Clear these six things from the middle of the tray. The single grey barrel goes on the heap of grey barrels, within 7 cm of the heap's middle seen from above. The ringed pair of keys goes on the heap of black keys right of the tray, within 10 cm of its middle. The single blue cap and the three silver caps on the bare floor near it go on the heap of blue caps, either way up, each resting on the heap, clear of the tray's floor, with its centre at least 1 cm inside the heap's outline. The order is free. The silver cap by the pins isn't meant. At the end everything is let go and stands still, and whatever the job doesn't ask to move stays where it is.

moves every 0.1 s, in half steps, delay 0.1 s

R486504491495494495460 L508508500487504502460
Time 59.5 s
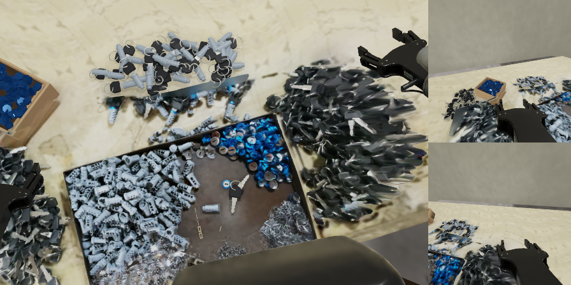C578 R572720343461560569587501549063e590679235 L422716286505557582600498495063e452673179

R471506480490490488460 L517516497477506503460
R453508470487484481473 L523516498472512509473
R444512464484480478492e531490518 L523520497468512508491e434492525
R439514459482478478500e541486529 L521518498467512510500e429490537
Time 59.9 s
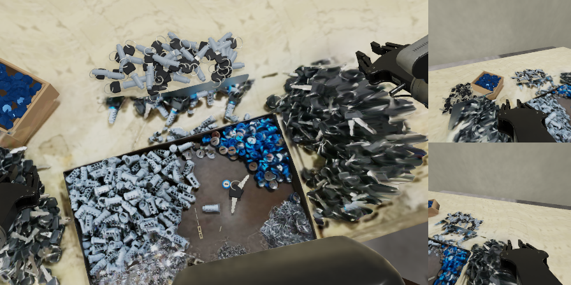C578 R565722338461569561583498556024e590679237 L425720285507570571600498492025e446673183

R455514462483476474500 L519518498469512510500
R453512462483478474500 L521516498470512508500
R447510461482478476500 L523516498468512508500
R445512458482478478500e499484563 L523518498468512508500
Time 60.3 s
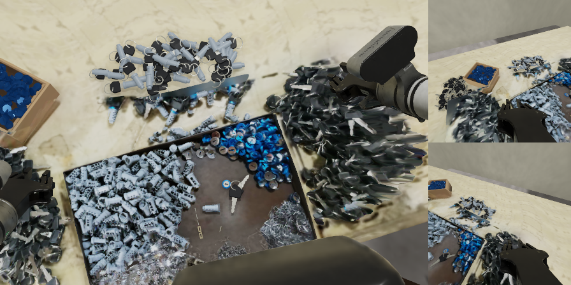C578 R554725329466583544572493569023e594677245 L430724284507585552599500485024e434672193

R445512458482478476500e498480569 L520518500468512508500
R453510460486480479500 L518516500470510506500
R449510459489484484500 L516512501474510507500
R456510465492490488500 L513508498480508506500
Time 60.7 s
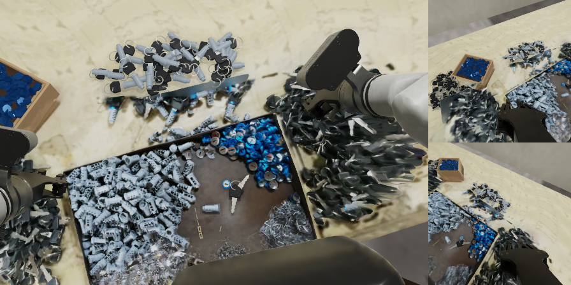C578 R543728320474592529561492579023e591674257 L434728284506595531598500478024e428670209

R455510460492490490500e484492527 L512508500483506505500
R454514454490488490500e484488529 L511510498481506504500
R452512454490486488500 L513508498483506505500
R453512452492488488500 L506504501491504502500
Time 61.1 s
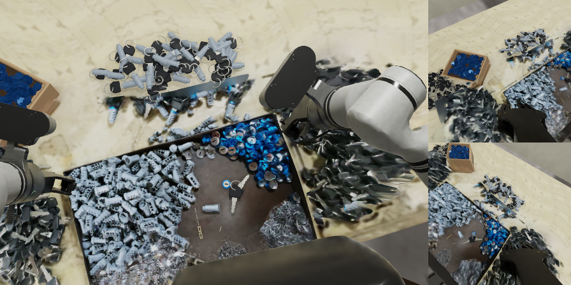C578 R534731311480596521554493584023e586673262 L436730283505598517597500474024e427668220

R450514447492488490500e468490526
R452516445490488490500e469484532
R455516452490486488500
R451518451490488488500
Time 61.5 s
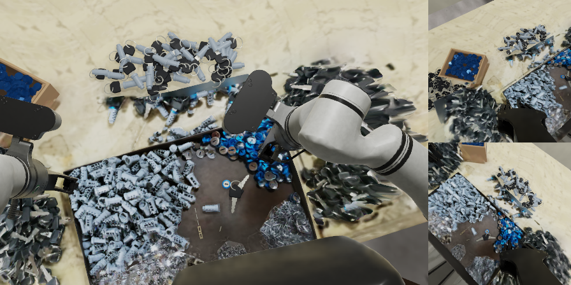C578 R524734300486598513547495588023e578671267 L437730283504599515596500473024e427667223

R449518449490488488500
R452520456492488490500e456476528
R458518467493490493500e467472532
R469514482495492493500
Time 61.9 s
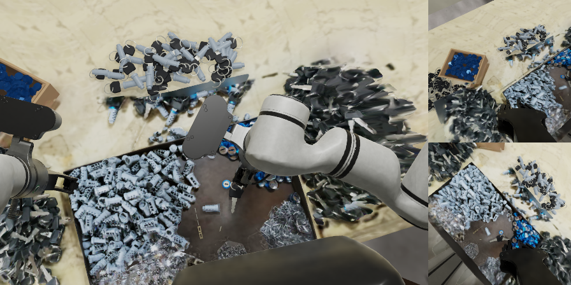C578 R515739290494600505540498592023e568668270 L437730283504599515596500473024e427667223

R475512485497494495500
R475512481496494497500
R486508487e489478522
R488506489498496498500e492472529
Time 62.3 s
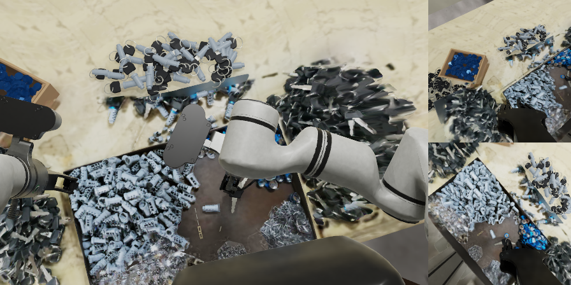C578 R510741287497600502537499593023e562665272 L437730283504599515596500473024e427667223

R492504500
R488506498498498498500
R489508492
R487506491498496498500e486476518
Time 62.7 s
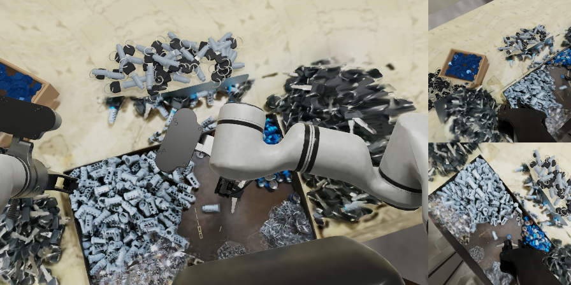C578 R508743286499600501535499594023e560662276 L437730283504599515596500473024e427667223

R489506492e485472524
R494500501
hold
hold
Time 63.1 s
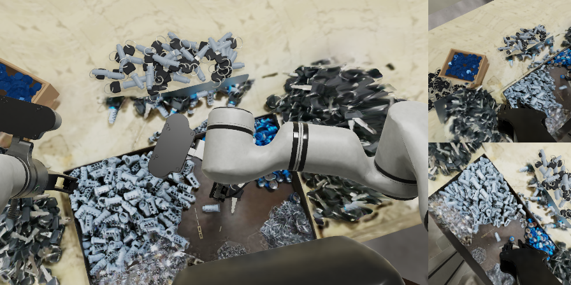C578 R507744285500600501534500594023e558659278 L437730283504599515596500473024e427667223

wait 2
R500510502
R500520502
R500530500
R500538498e495494503
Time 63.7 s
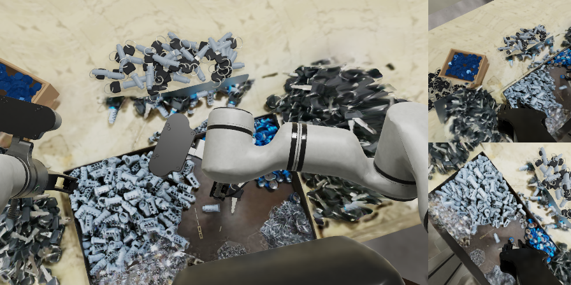C578 R507746286500600501534499594023e558659278 L437730283504599515596500473024e427667223

R500534498e494490507
R500524502
R500518502
R499516496
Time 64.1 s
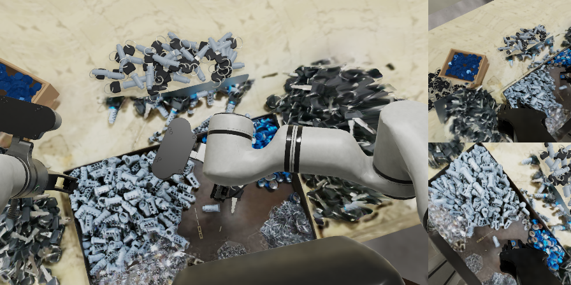C578 R507753286500600501534499594023e558658278 L437730283504599515596500473024e427667223

R499508496498500500485e494488509
R498504498498500500485e493482513
R499500504500500500492
R500498502500500500494
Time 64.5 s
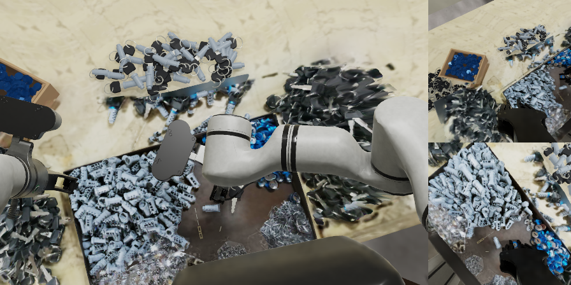C578 R507754285500600500534500594015e557657279 L437730283504599515596500473024e427667223

R496492501500500500494
R491486502500500500494
R493468503e496472522
R498454502e502464529
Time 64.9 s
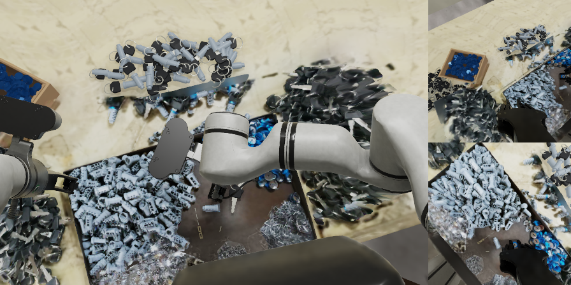C578 R506752285500600500534500594016e556655280 L437730283504599515596500473024e427667223

R501454506
R501462504
R500478502
R500494500
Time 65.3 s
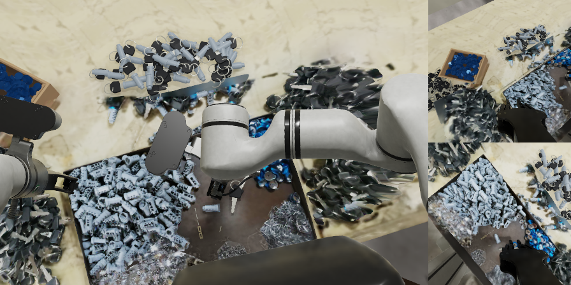C578 R505744286500600500534500594016e557650284 L437730283504599515596500473024e427667223

hold
hold
R509500506500514500490
R518502510500528500490
R524502515500532500490
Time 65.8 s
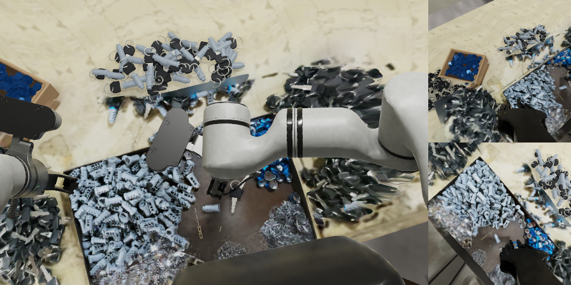C578 R506744286500600500541500591016e558650284 L437730283504599515596500473024e427667223

R524502515500534500490
R523502517500536500490
R524502515500536500490
R524502515500536500490
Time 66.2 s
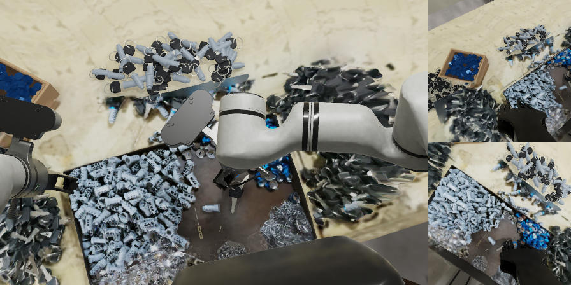C578 R511744289500600500563500577016e562652285 L437730283504599515596500473024e427667223

R524504515500534500490e519496506
R524504515500534500490e519496506
R524502515500534500490
R524502515500536500490
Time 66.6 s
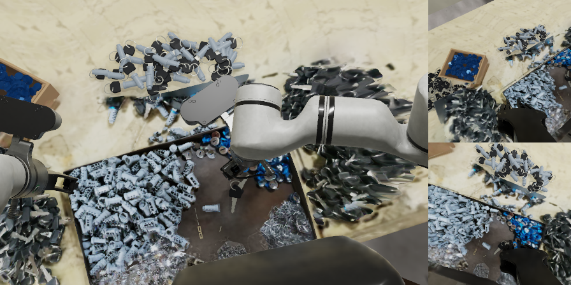C578 R516744292500600500581500558016e567652286 L437730283504599515596500473024e427667223

R524502515500536500490
R524502515500536500490
R524502515500536500490
R524502515500534500490
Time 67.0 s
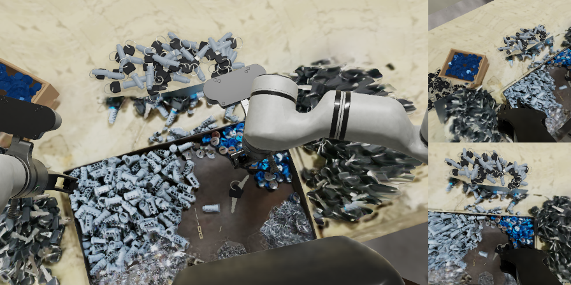C578 R520745295500600500594500534016e571653285 L437730283504599515596500473024e427667223

R524502513500534500490
R524504513500534500490
R520506512500530500490
R514504509500522500490
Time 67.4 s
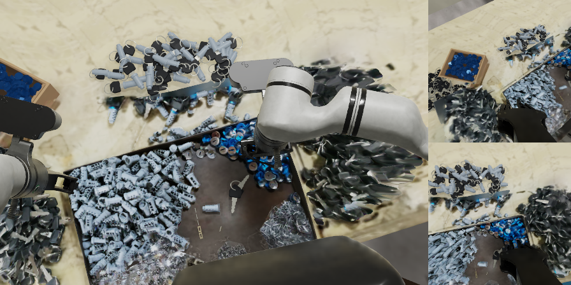C578 R525745298500600500600500509016e575654285 L437730283504599515596500473024e427667223

R511504506498510500490
R511506506
R511508506
R511508506
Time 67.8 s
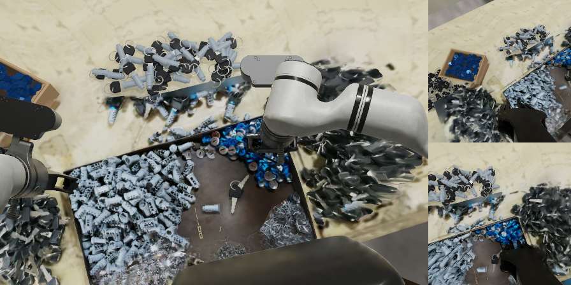C578 R527746299500600500600500502016e576655284 L437730283504599515596500473024e427667223

R507506506
R504504501500500500514
R500504498500500500508
R500504500500500500505
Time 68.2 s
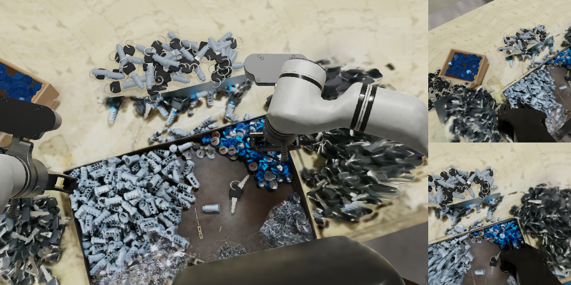C578 R528747300500600500600500502021e577655284 L437730283504599515596500473024e427667223

R500502500
hold
hold
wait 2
R493486493500508500515
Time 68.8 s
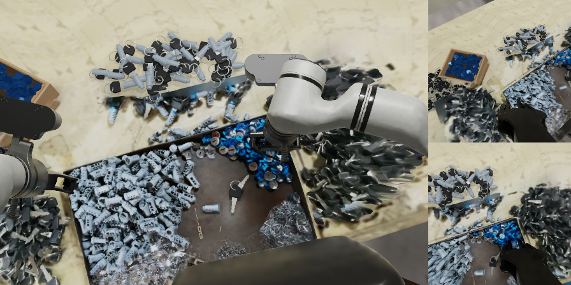C578 R528748300500600500600500502024e577655284 L437730283504599515596500473024e427667223

R487470485500516500515
R470474467500522500509
R460486455500528500500
R464492458500520500500
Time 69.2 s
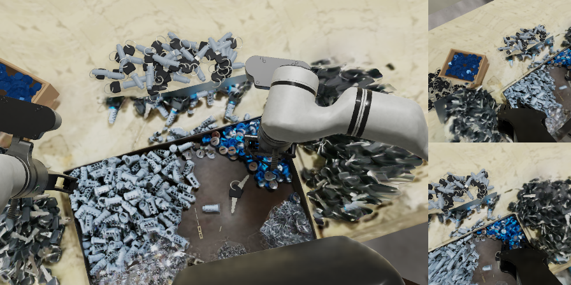C578 R524744295500600500599500487038e575655284 L437730283504599515596500473024e427667223

R468494465500516500500
R470494467500518500500
R471494470500514500500
R476494477500512500500
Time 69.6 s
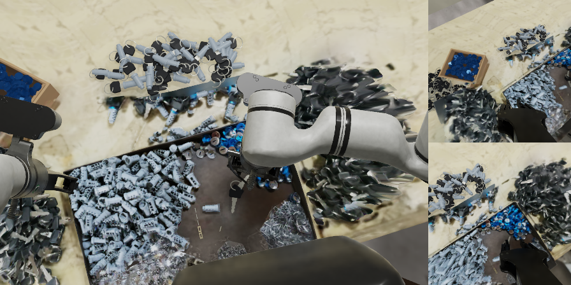C578 R518743288500600500596500473038e570658282 L437730283504599515596500473024e427667223

R483496482500510500500
R487498485500506500500
R488498487500506500500e492488509
R488496489500506500500e493484513
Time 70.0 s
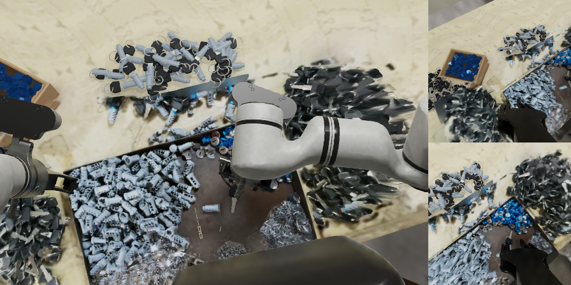C578 R515742284500600499594499466038e567659281 L437730283504599515596500473024e427667223

R489496494502504500500
R491498492502506500500
R490498490500506500500
R493498493
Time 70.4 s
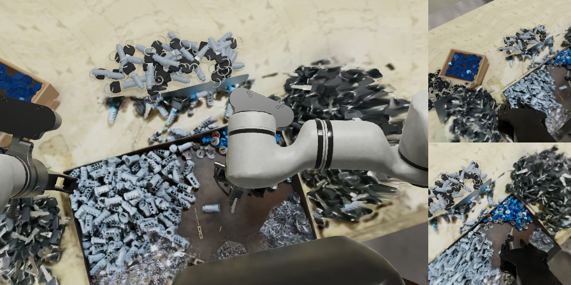C578 R513742282500600500592500462038e565657282 L437730283504599515596500473024e427667223

R496498497e498488510
Re502488511
R499498504
hold
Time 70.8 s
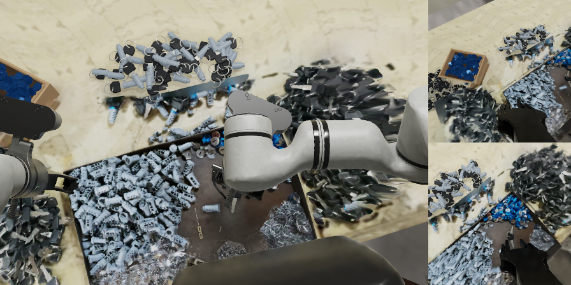C578 R512742281500600500592500461038e564656282 L437730283504599515596500473024e427667223

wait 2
R500510500500494500500
R500522498500490500500
R499536496500492500500
R499544496500494502500
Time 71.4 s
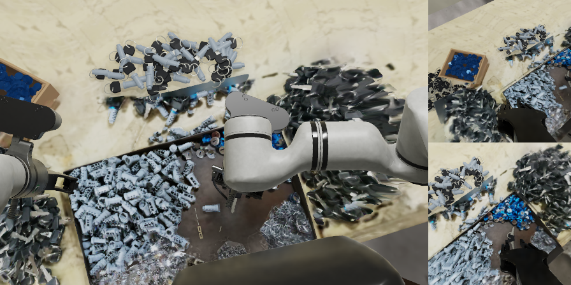C578 R512745281500600500594500465038e564656282 L437730283504599515596500473024e427667223

R499538496e496502497
R498532498e494496501
R498522502
R500518500
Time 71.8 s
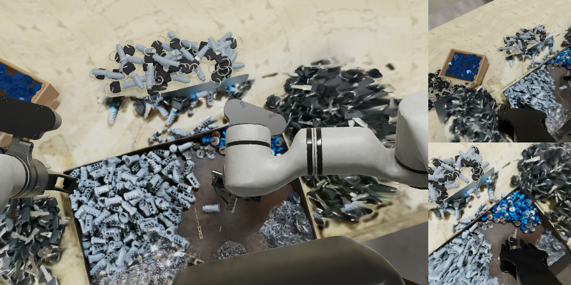C578 R512752281500600500594500467038e564657281 L437730283504599515596500473024e427667223

R499510496500500500475
R499504496500500500475
R498502498500500500485e494486509
R500500498500498500489e494484511
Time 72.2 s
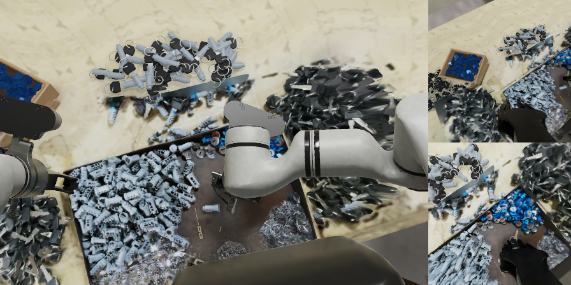C578 R512754281500600500594500467025e564658281 L437730283504599515596500473024e427667223

R500500498498498500489
R500500498498500500489
R500486498
R500474500
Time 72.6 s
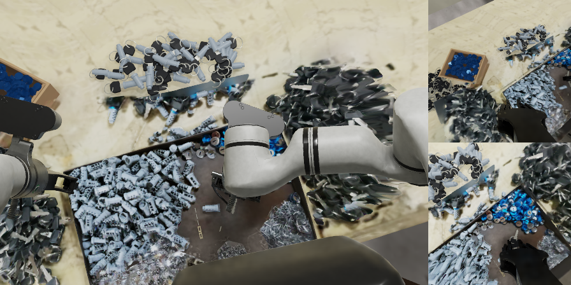C578 R512753280500600500595500467025e563656282 L437730283504599515596500473024e427667223

R499452504
R501436504e502460529
R501446504e501462527
R503460507
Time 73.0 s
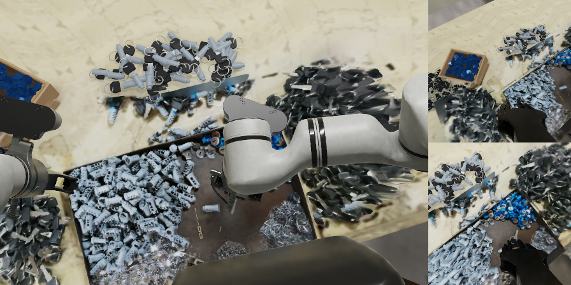C578 R512743280500600499594500467025e564652285 L437730283504599515596500473024e427667223

R504478503
R502492502
hold
hold
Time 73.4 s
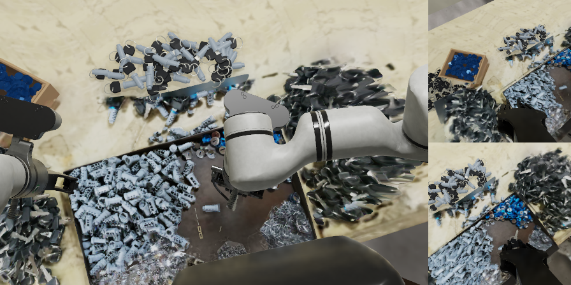C578 R512740281500600500595500467025e564649287 L437730283504599515596500473024e427667223

hold
R514496509500498500490
R527492518500496500490
R547490528500494498490 L522504504498508502500
R560486535500492498490 L543506509498518502500
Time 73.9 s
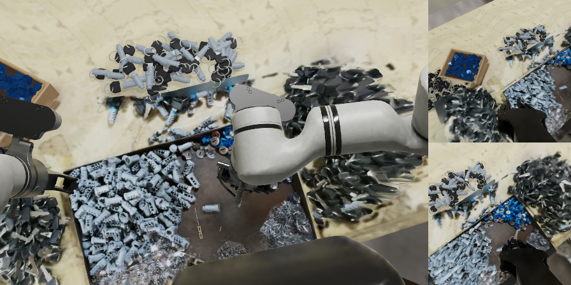C578 R515738283499600500595500470025e568648288 L437730283504599514596500472024e427667223

R556488534500494498490 L547506510498518502500
R556490534500494500490 L549508510498520502500
R558490534500492500490 L559510512495524503500
R562490537500494500490 L563510513495526503500
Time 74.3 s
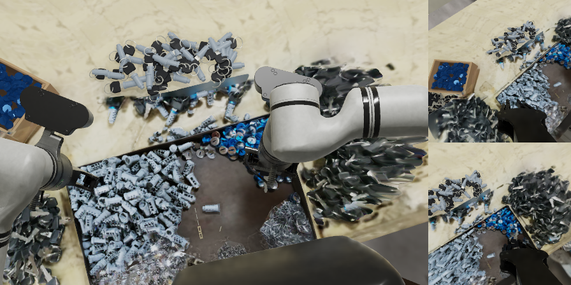C578 R527736289500600500597500477025e579645290 L447732285504599512591501459024e430668228

R558492534500494500490e558494495 L562508515498526502500
R562494537500494500490e557494491 L564510515498526502500
R562498535500494500490 L564508515497526504500
R562498535500494500490 L564508515497526504500
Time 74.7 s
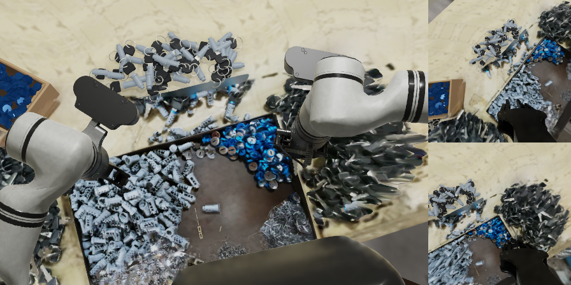C578 R539735297500600500599500483025e590643290 L459734288504600508582501443024e436667235

R562498535500494500490 L564510515498528502500
R560500537500494500490 L562508515498526502500
R560500537500494500490 L560508514497524504500e522480541
R562500535500494500490 L562508515497526504500e522476543
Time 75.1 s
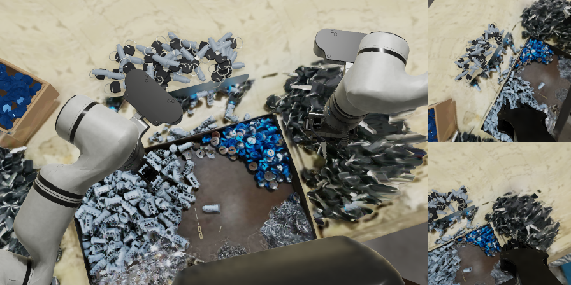C578 R551735304500600500599500489025e600639288 L472736290503600505570501429024e442665243

R561500533500496498490 L554506513498524502500
R551504529500496500490 L559510512498524502500
R540508524e519506487 L561514512498524502500
R527506516500500500490e512508490 L547510510500518502500
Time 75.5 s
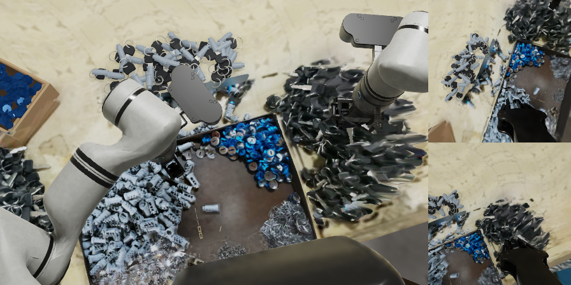C578 R562735311500600500600500494025e606637286 L483739293502600503557501418024e448661250

R517510507 L535510507500514502500e517476526
R509514506 L533512507498514502500e517474528
R507514504 L529506510500514502500
R504510501 L522504504500510500500
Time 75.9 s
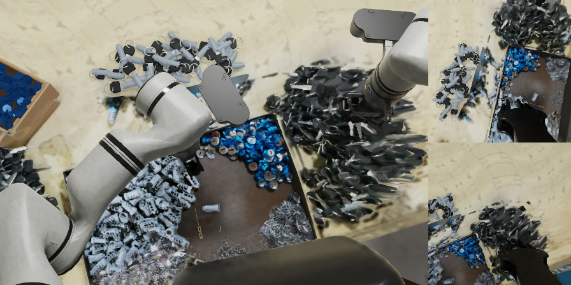C578 R566737313500600500600500494025e607639284 L490741295501600501548501412024e454658255

R500506500500498500514 L520506502498508500500
R500502500500498500512 L514508503498506502500
R500502498500500500508 L518506502500506500500e507482516
L516506501500506500500e503480515
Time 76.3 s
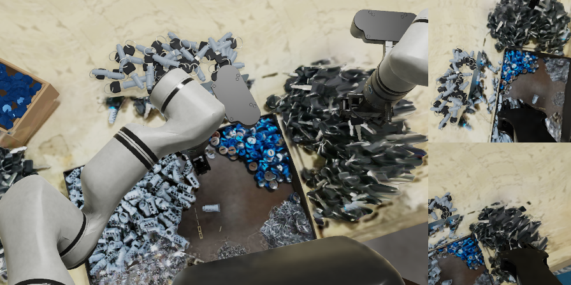C578 R566738313500600501600500495035e607639284 L494742295500600500543500410024e457656257

L509504504
L509504504500504500500
L514506501500506500500
L510504500
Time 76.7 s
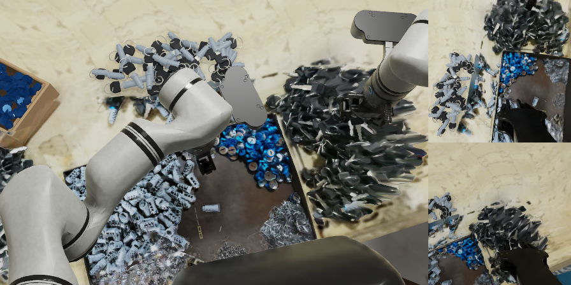C578 R566738313500600500600500494035e607639284 L495743296500600500540500408024e458654259

L506500499e503492507
Le499492506
hold
hold
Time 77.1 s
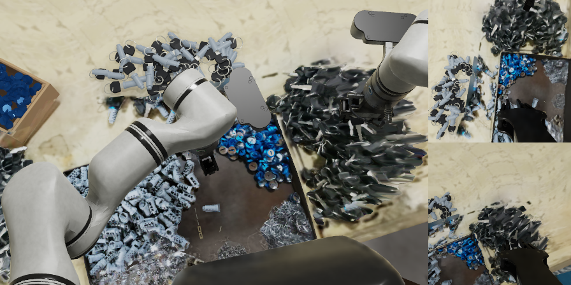C578 R566738313500600500600500494035e607639284 L497744296500600500539500408024e459653259

hold
R502490500 L500516500
R502478502 L500530502
R505472505 L500538498
R507472507 L501540496
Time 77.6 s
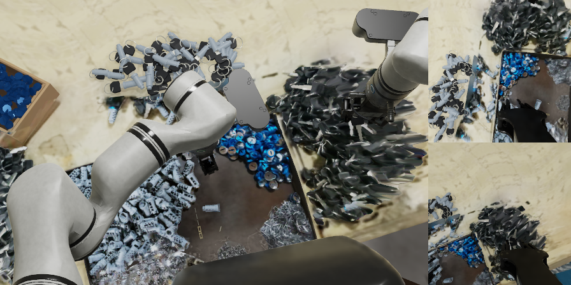C578 R567736313500600500600500494035e608638284 L496747297500600501539501408024e460653259

R509472506 L501528496
R509470506 L501516496e505490507
R511470508 L500512498e502488509
R513472509 L499508504
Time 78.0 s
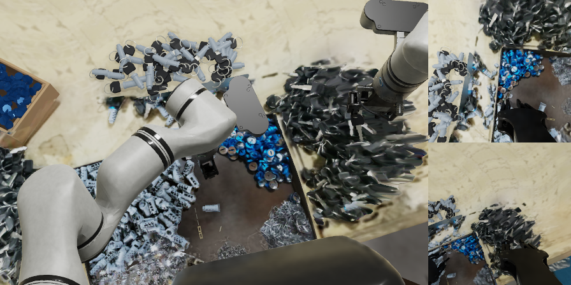C578 R568730314500600500600500494035e610634284 L497753296500600500539500408024e462654259

R513472509 L502504492
R513472509 L504504480
R513472509 L504504472
R514472509 L500504471
